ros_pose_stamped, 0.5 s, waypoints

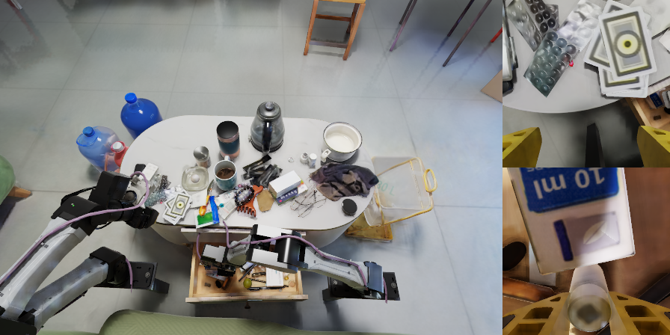R 76 71 -210, 3 18 -98, 99 -12 1, 24. L 178 310 115, 38 -18 -91, -42 -91 0, 66. Camera -106 -44 901, 50 3 -87, 4 -100 -1
right_pose: {position: {x: 0.0760, y: 0.0715, z: -0.2101}, orientation: {x: -0.744, y: -0.662, z: -0.073, w: 0.057}}
right_gripper: {position: 0.0239}
left_pose: {position: {x: 0.1779, y: 0.3099, z: 0.1145}, orientation: {x: 0.954, y: -0.212, z: 0.207, w: 0.046}}
left_gripper: {position: 0.0660}

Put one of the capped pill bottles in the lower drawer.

right_pose: {position: {x: 0.0791, y: 0.0721, z: -0.2121}, orientation: {x: -0.743, y: -0.663, z: -0.073, w: 0.060}}
right_gripper: {position: 0.0181}
left_pose: {position: {x: 0.1778, y: 0.3100, z: 0.1143}, orientation: {x: 0.954, y: -0.212, z: 0.207, w: 0.047}}
left_gripper: {position: 0.0658}
